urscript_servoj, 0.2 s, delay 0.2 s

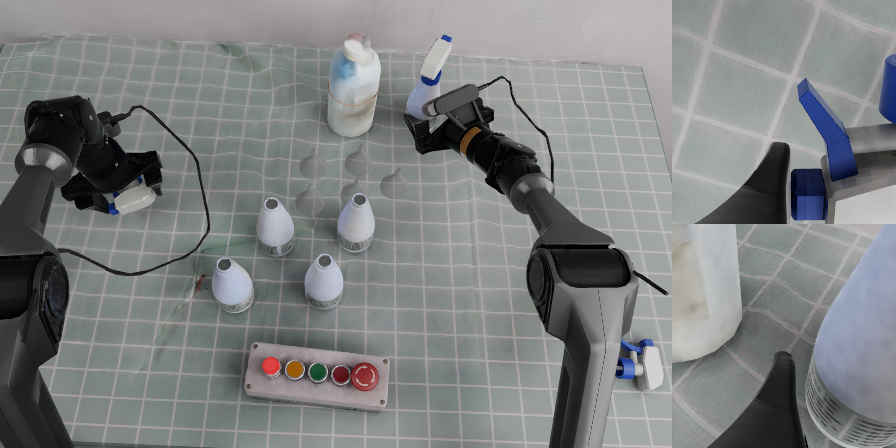R joints 2 135 -98 -75 -25 61, 615 -166 55, 78 45 -43, 50 -87 0, 77. L joints 4 117 -94 -7 65 -12, 429 302 65, 7 -9 -99, 36 -93 11, 74. Camera -2 3 861, 44 -2 -90, 2 -100 3
servoj([0.0293, 2.3603, -1.7034, -1.3177, -0.4353, 1.0627]) # right
rq_move(59) # right
servoj([0.0685, 2.0463, -1.6320, -0.1235, 1.1373, -0.2161]) # left
rq_move(65) # left

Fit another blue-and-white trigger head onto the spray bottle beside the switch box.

servoj([-0.0018, 2.2285, -1.4964, -1.1814, -0.5161, 0.9133]) # right
rq_move(116) # right
servoj([0.0379, 1.9736, -1.6605, -0.2639, 1.1460, -0.2904]) # left
rq_move(94) # left
